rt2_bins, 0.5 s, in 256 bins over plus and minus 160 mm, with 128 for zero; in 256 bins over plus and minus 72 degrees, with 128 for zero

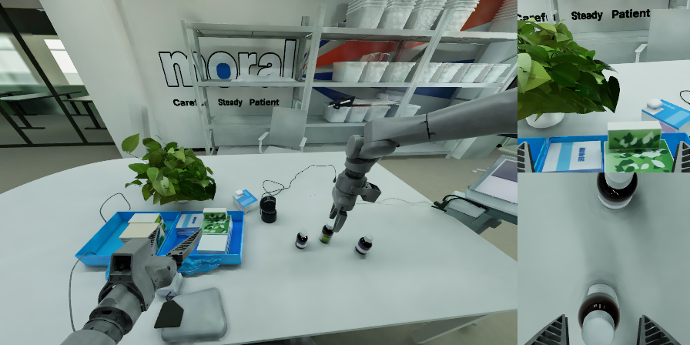R 474 -294 129, 0 0 -100, -98 20 0, 59. L 354 265 231, 95 1 -33, 0 -100 -3, 119. Base. Camera 49 24 658, 83 -1 -55, 0 -100 1

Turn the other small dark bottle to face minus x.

0 111 57 140 129 127 55 128 128 128 128 128 128 128 2 128 128 128
